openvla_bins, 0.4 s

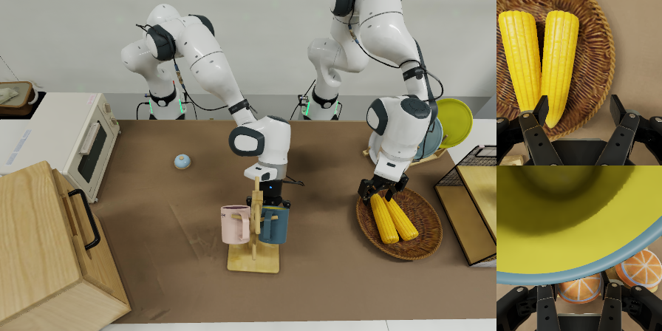R 56 195 906, -9 97 24, -99 -10 3, 49. L 412 114 910, 2 75 66, -98 14 -13, 76. Camera 892, 2 -59 -81

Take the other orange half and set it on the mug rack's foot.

128 128 128 129 128 129 27 128 128 128 128 128 128 222
